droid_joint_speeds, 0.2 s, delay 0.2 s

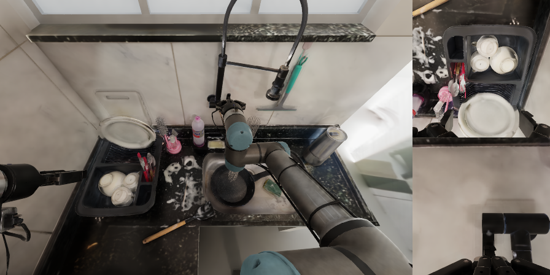R joints 94 -69 101 -191 -94 2, 758 -133 369, 94 0 -34, 0 100 0, 0. L joints 73 -126 112 -103 -82 -16, 375 365 428, 48 -1 -87, -1 100 -2, 88. Camera 199 -33 866, 57 0 -82, 0 -100 0

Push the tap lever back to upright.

[-0.01, -0.28, 0.37, 0.00, 0.01, 0.00, 0.54, 0.00, 0.00, 0.00, 0.00, 0.00, 0.00, 0.00]
